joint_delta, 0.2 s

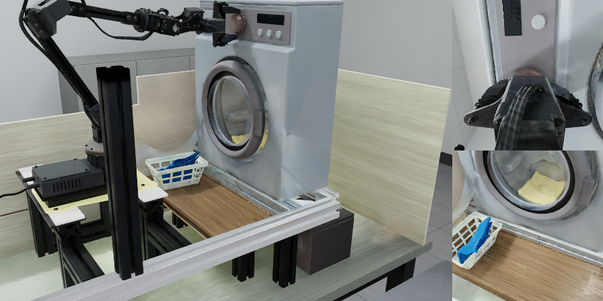R joints 3 -30 40 16 -11 78, 329 12 425, 100 -1 -1, -1 3 -100, 49. Camera -299 -882 497, 53 78 -33, 83 -56 0

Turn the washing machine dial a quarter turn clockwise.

R501501500500492497507
